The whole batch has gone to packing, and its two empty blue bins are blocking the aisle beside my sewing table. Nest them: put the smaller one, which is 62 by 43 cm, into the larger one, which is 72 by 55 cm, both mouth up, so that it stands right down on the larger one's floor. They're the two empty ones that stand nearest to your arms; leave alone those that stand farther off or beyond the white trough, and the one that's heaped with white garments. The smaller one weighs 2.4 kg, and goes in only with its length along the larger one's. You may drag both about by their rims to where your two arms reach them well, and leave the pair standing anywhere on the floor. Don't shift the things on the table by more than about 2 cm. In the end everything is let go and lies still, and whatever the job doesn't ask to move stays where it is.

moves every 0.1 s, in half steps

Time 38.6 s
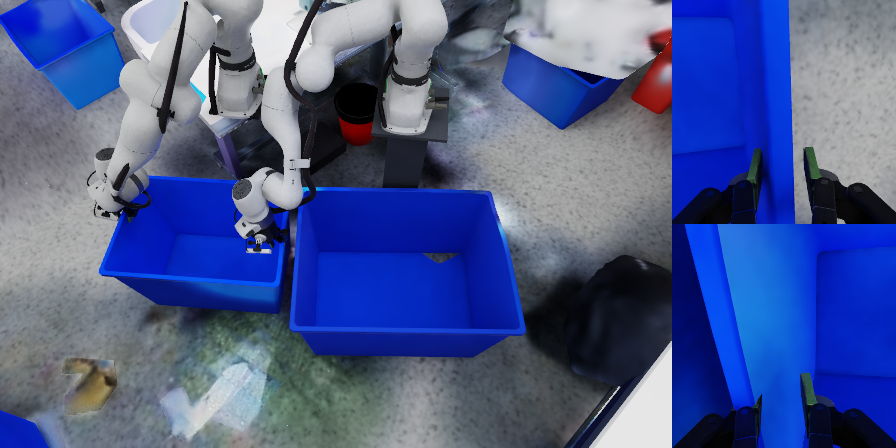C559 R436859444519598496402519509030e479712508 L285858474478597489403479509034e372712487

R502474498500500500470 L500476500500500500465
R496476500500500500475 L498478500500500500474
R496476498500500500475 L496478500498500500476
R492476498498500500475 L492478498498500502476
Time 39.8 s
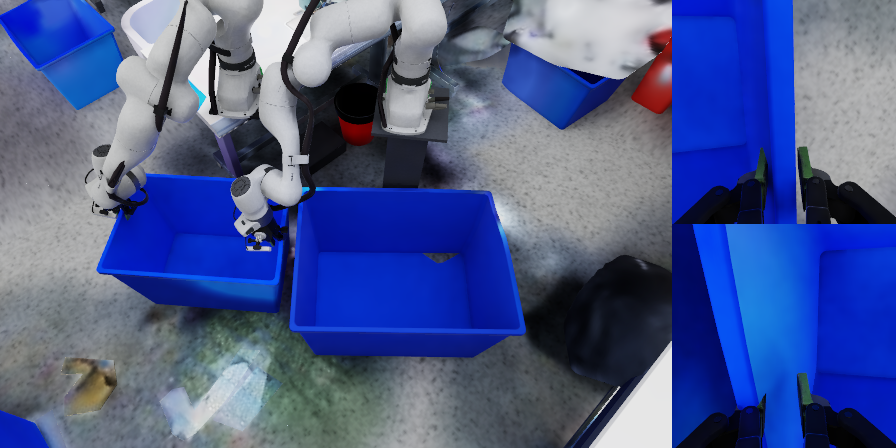C559 R437856444519598496402520508024e477708509 L285855475479597488402480509024e372709485

R500500496
L500506500
L500504500
R498504502 L498504500
R498504502 L498504500
R498504502 L496504500
R498504500 L496504500
R498504500 L496504500
R498504500 L496504500
R498504500 L496504500
R496490498 L496492494
R496478494 L495480490
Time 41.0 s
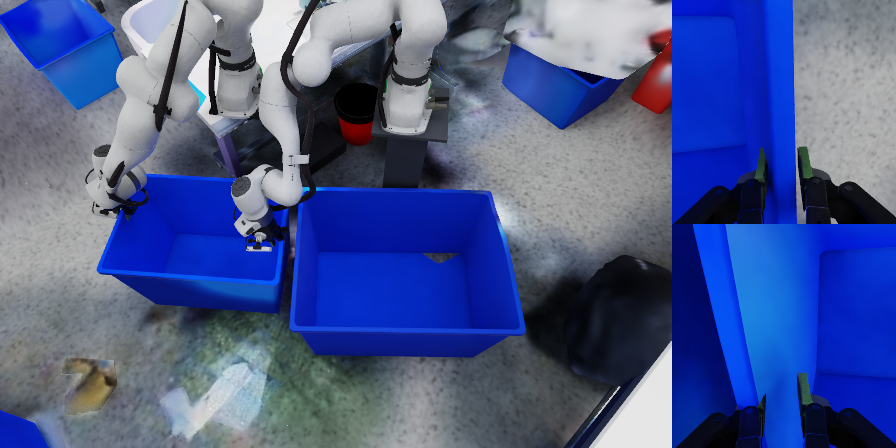C559 R437856443519598496402520508024e477708509 L286855474479597488403480509024e372709485

R495456486 L495456478
R495434480 L494432468
R498400470502498500490 L495398454502498500490
R500374466 L497370446
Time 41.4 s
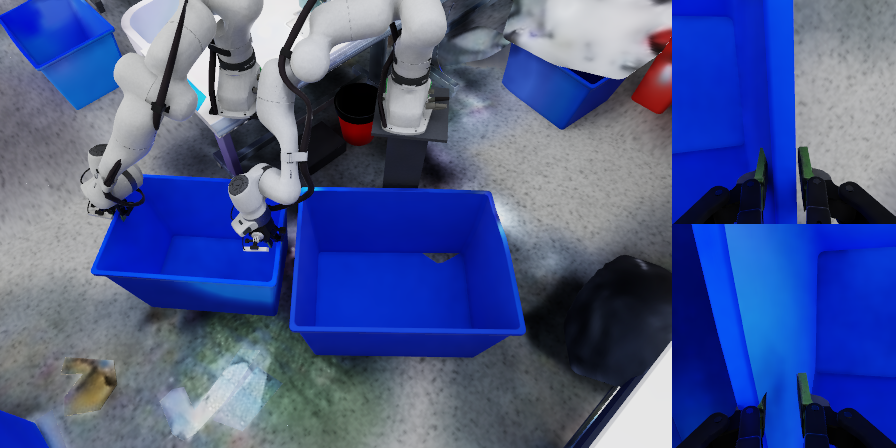C559 R435849439518598494402518508024e476703509 L284848469477596487403478509025e373704483

R504356464 L501354442
R510350465504496498490 L505346444504498496490
R514350467504496496490 L511348447504498494490
R518354467506496496490 L517352451504498492490
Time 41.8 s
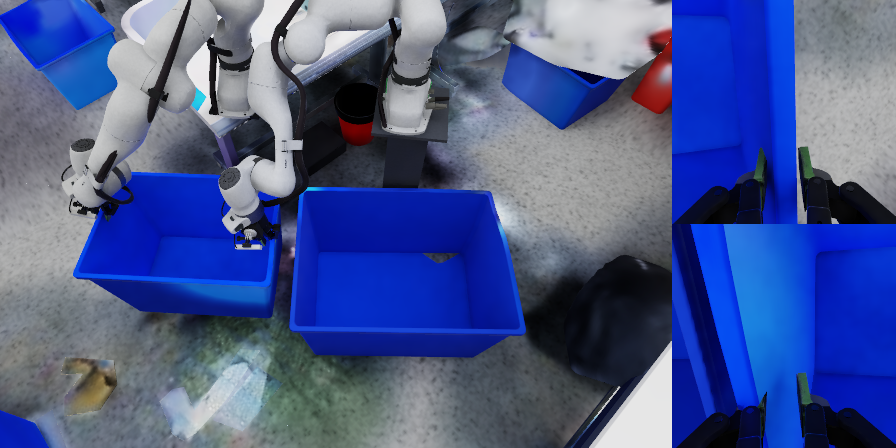C559 R433830431517598494402517506023e473690508 L281829458475596486403476507025e377690477

R520358467506496496490e496382494 L519356455504498492490
R520360465506498496490 L519358455504500492490
R518360461504498494490 L519360453504500492490
R519362457504498494490 L517360449504500492490
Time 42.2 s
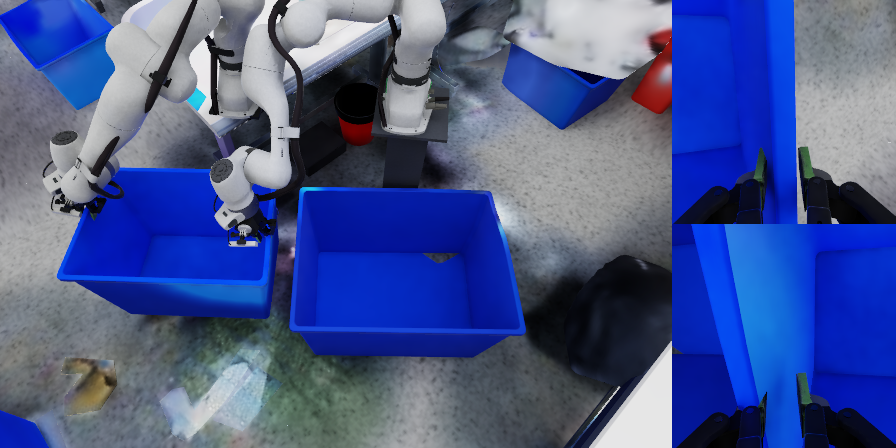C559 R433811423517598495402517504023e472677508 L281810447475596486403476505025e383677474

R519362455504500494490 L519360449502500492490
R519362453504500496490 L519358449502500492490
R521362453504500496490 L523358453504502492490
R523362455504500496490 L525356453504502492490
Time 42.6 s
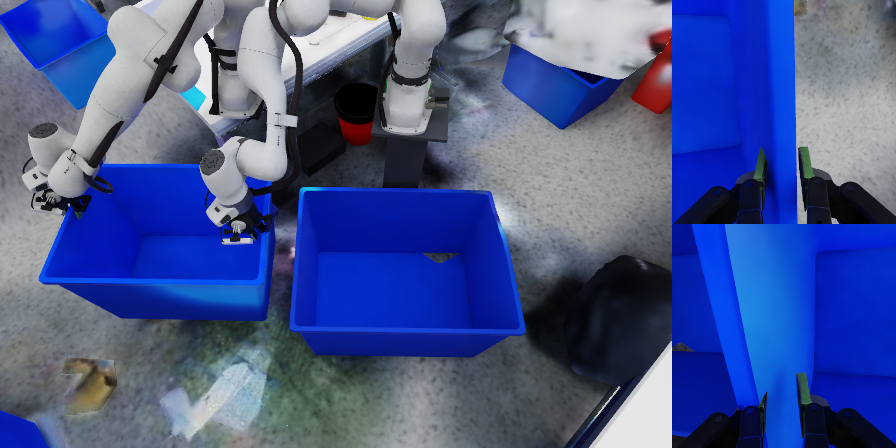C559 R434792415517598495402518502023e474667506 L281792437476596485403476503025e389667473

R527362455504502496490e532406472 L529354458504502492490
R529360456504502496490e536408472 L532354462504502492490
R533358458504502496490 L536354464504502492490
R534358460504500496490 L538352466504502492490
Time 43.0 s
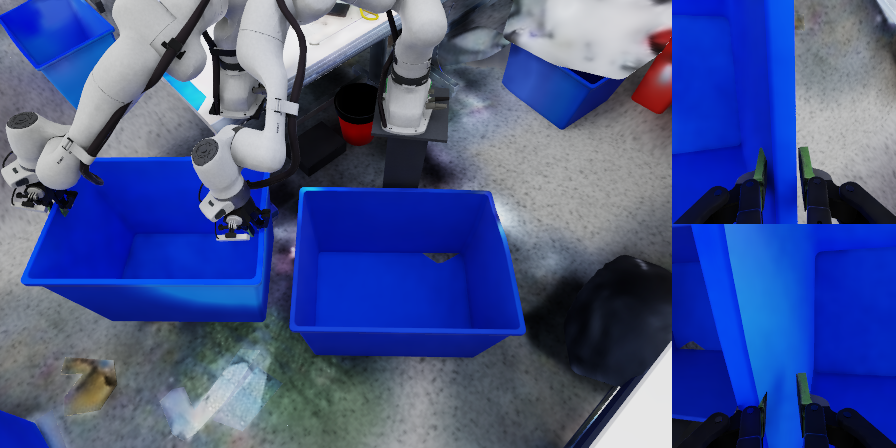C559 R436773408517598496402518501023e477656504 L283773428476596485403476502025e395658473

R536364466504502496490 L538358472502502492490e543410525
R536372468504502496490 L537364480504504492490e539414526
R534386474504504496490 L537378488504504492490
R531398478504504496490 L536390494504504492490
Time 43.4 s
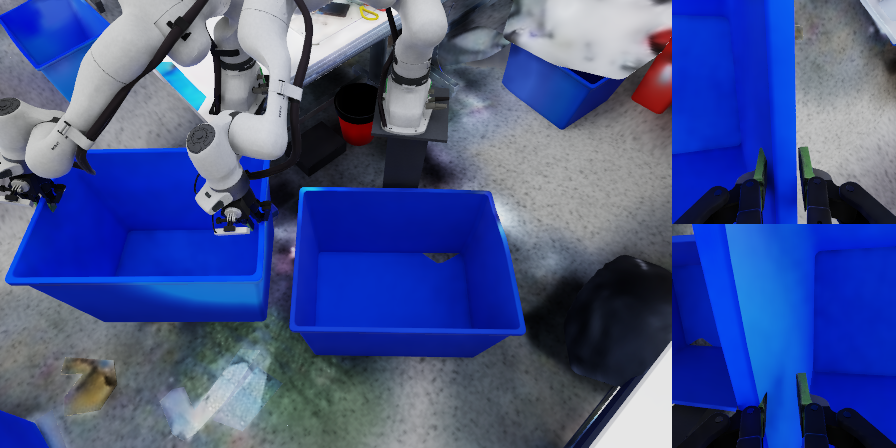C559 R440756403517598497401517500023e481647503 L286756421476596485403476501025e400649476

R531416484502504496490 L534408500502504494490
R529430486502504496490 L532420502504504494490
R525444489502506494490e525464487 L528436506504504494490
R520454493502506494490e523470487 L525446510504504494490
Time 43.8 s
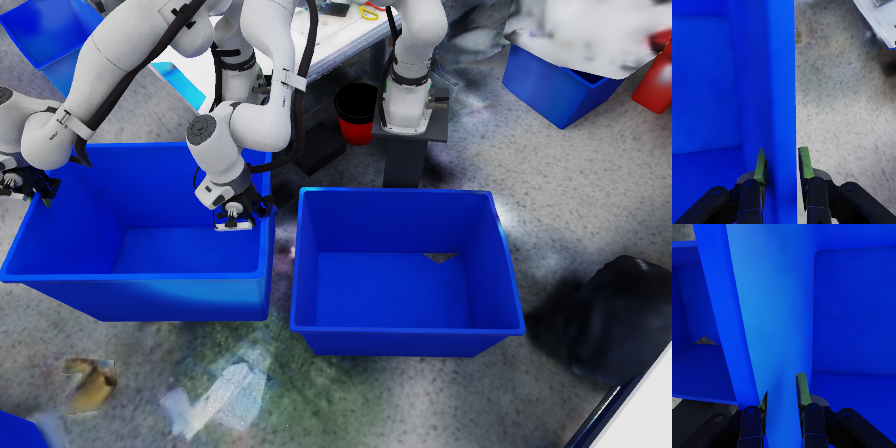C559 R442748401517599497401517500022e483643503 L289748419477596485403476501025e403644477

R516466495502506494490 L519458513504506494490
R510476499502506494490 L513464513504504494490
R508482498502504496490 L511468515504504494490
R506484498502504496490 L509468513504504494490
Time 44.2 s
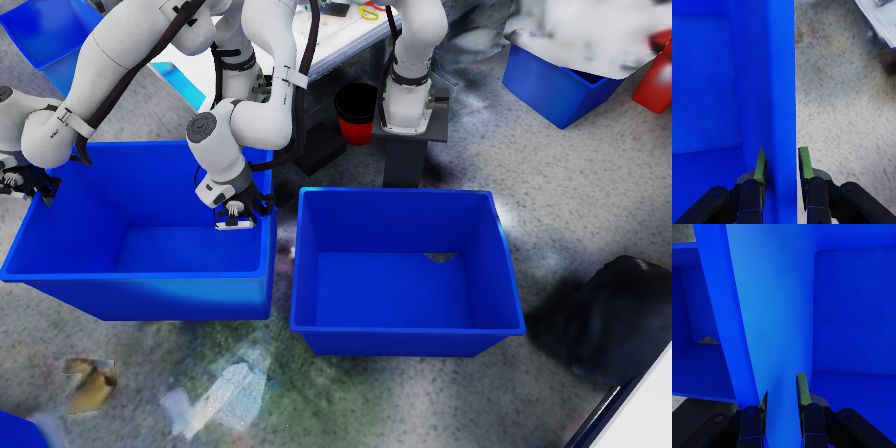C559 R444746400517598497402517500022e484641503 L290747419477596485403477501025e404643478

R506484498502504496490 L509468513504504494490
R506482498502504496490 L509468513504504494490
R504484496500504496490 L508470508502504496490
R504488494500504496490 L506476506
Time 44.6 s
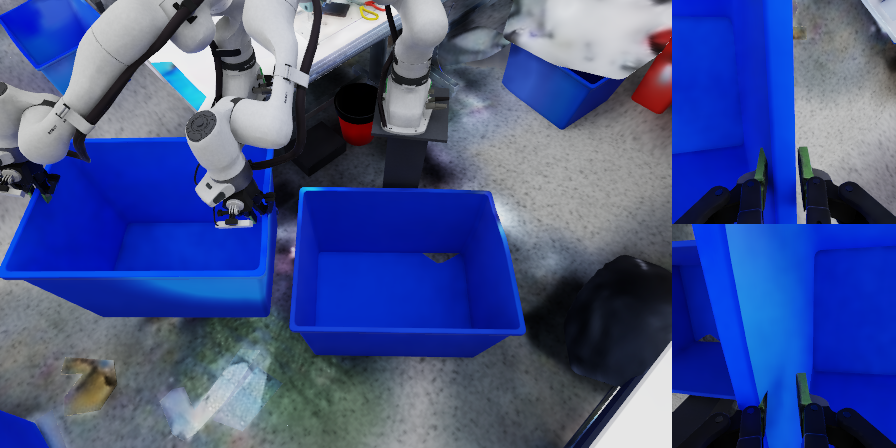C559 R444744401517598498402517501022e486640502 L291745420479597487402479502024e405642478

R502496494 L504486502
R502502496 L502496500
R500508498
R498508500 L498504498
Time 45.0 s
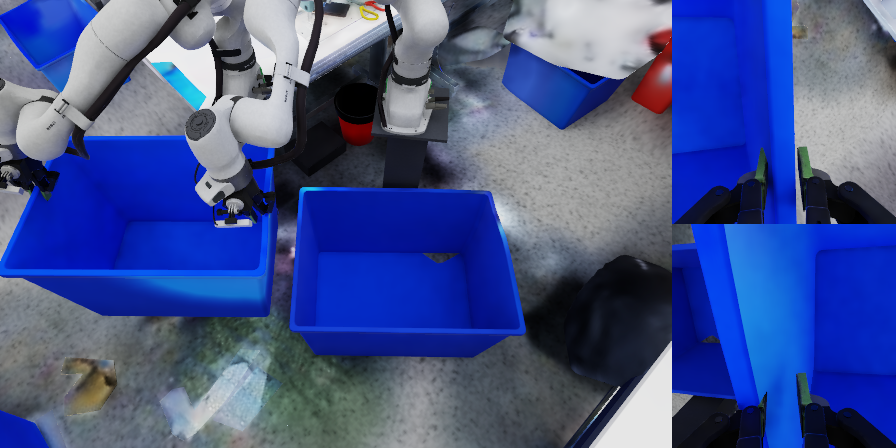C559 R445743400518598498402518502023e487639501 L292743421479597487402480503024e405640479

R498508498 L498502496
R498506496 L498502496
R496506496 L498502494
R496504496 L498502494
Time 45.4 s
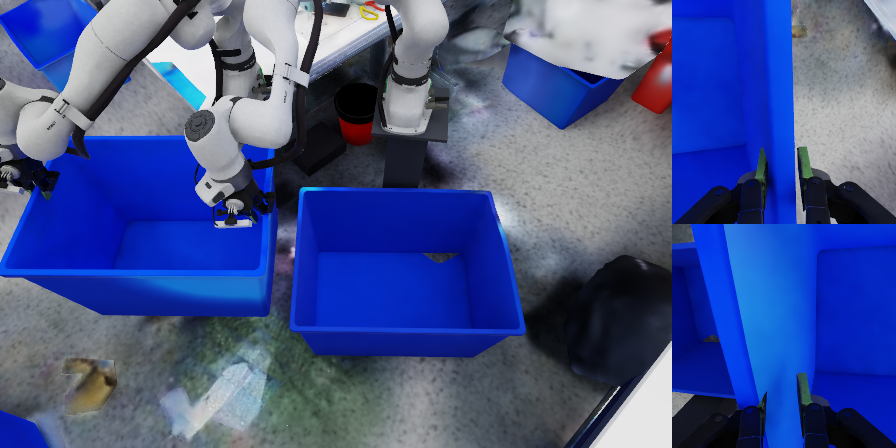C559 R445744401519598498402519502023e486639501 L292743421479597487402480503024e405640479

R496504496 L498502494
R496500496 L498502494
R496498498 L498502494
R496498498 L498502494
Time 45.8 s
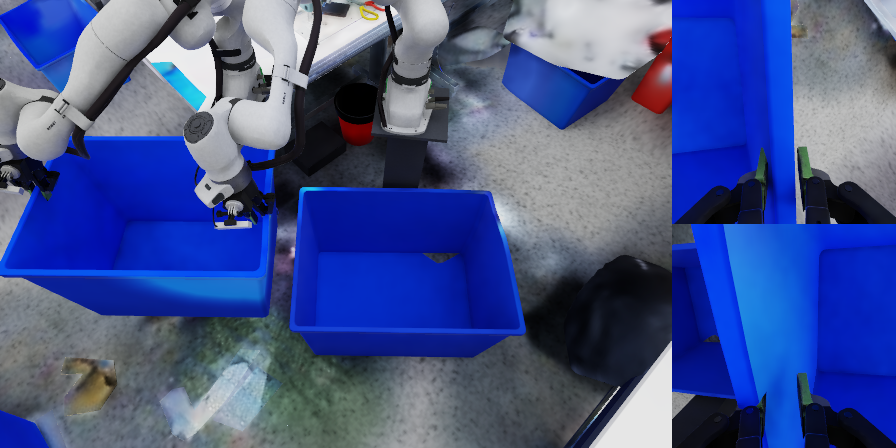C559 R445744400519598498402519503024e486640501 L292743421479597487402480503023e405640479

R498496498 L498502494
R498496498 L498502494
R498496498 L498502496
R498498500 L498502496
R498498500 L498504498
L498504498
L498504500
R504482496 L506488494
R515466491 L515472489
R537440484 L537444480
R555416479 L557420477
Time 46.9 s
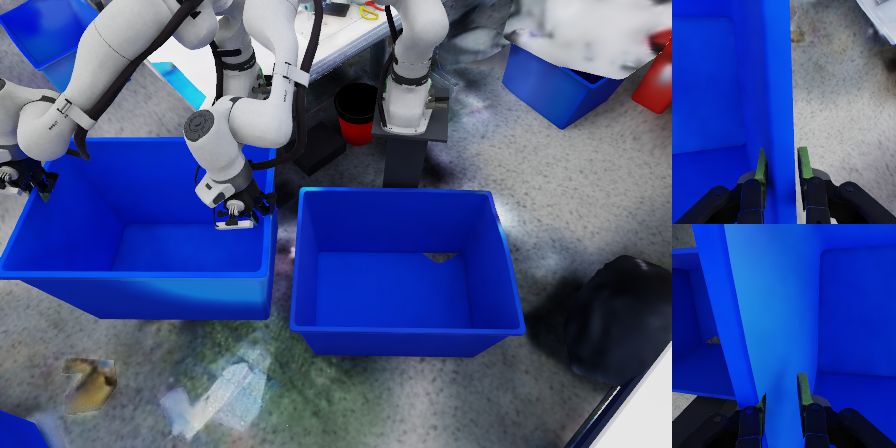C559 R447741398520598497402520501024e487639501 L294739417478596486403478503024e408639479

R593398477 L595402478
R624388477 L627394481
R653400485 L657408493504498494490
R669416496504502502490 L672424504504498492490
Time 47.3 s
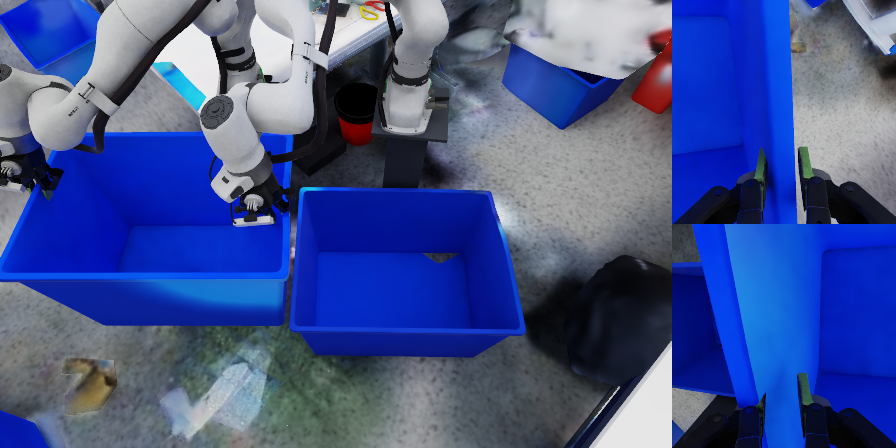C559 R463725390521598496402521500024e493631501 L310724408476596484403476503024e421633484

R676442506506504502490 L681448515506498492490
R675462514506504504490e597406514 L681466523506500492490
R673482516506504506490e599412512 L679480529506500494490e585438591
R669492518504506506490 L675486528506502494490e579444593
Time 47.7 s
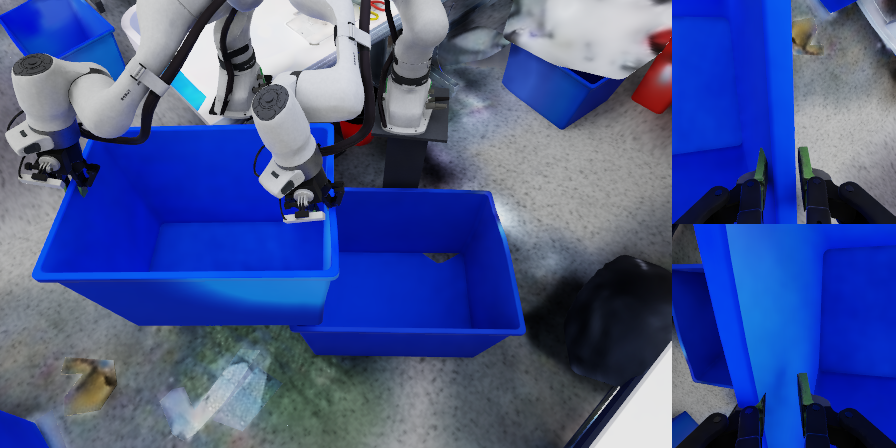C559 R492717387523597497403523500025e503621501 L338717405477596485403477502025e437627494

R667498518504506508490 L673488528504502494490
R663498514502506508490 L669488526
R661502514502506508490 L667490528
R659504515500506508490 L663490528
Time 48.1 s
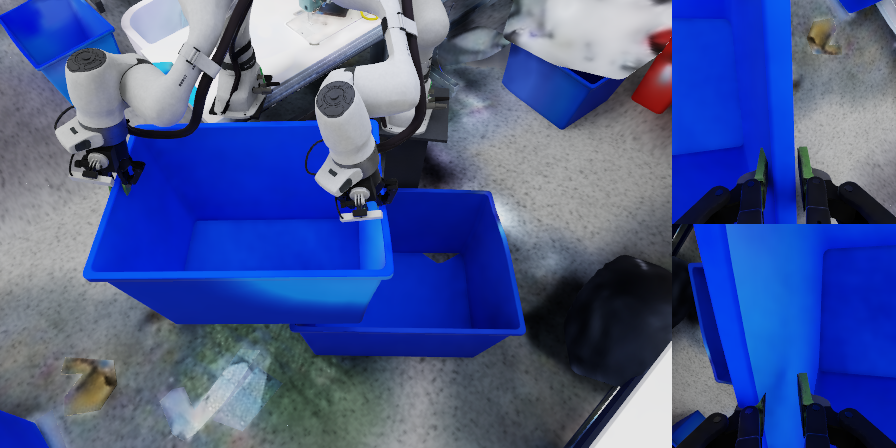C559 R516714386523597498403523500025e512614501 L363715405478596485402478502024e449623505

R657506517500504508490e602450502 L663492530
R655508519499504510490e602456502 L660494532
R653510521501506510490 L658494533506502500490
R651510521499506510490 L654496535508502502490
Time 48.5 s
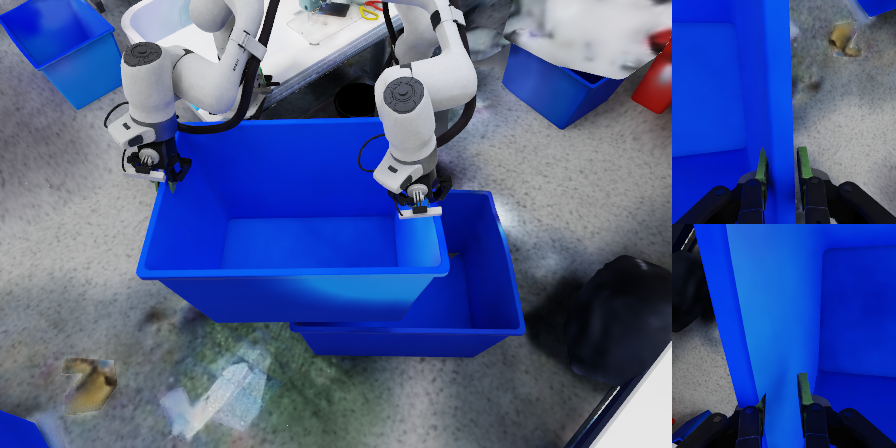C559 R548713387523597499403523499024e525609500 L395714405481597483402481502023e460622519

R647512521499506510490 L650498537508504504490
R643514518498506508490 L648500539510504507490
R641516516498506508490 L646502541510504509490
R641518516498508508490e565490490 L644504541508504508490e554530565
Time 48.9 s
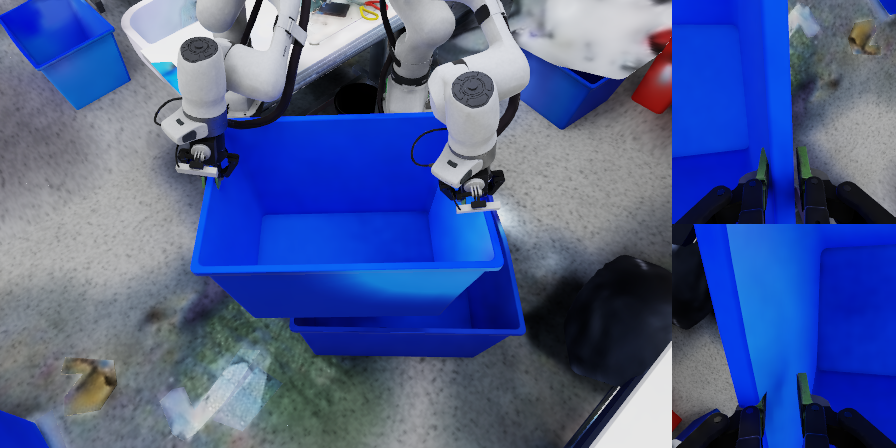C559 R575713391522598500402522499024e533607499 L422715408483597483401483501022e467623530

R641528516496508506490e557496483 L644514543508504508490e552534561
R639536516496506506490 L642522540508504508490
R633558520496506506490 L634542542507504510490
R627578522496506506490 L628562540507504510490
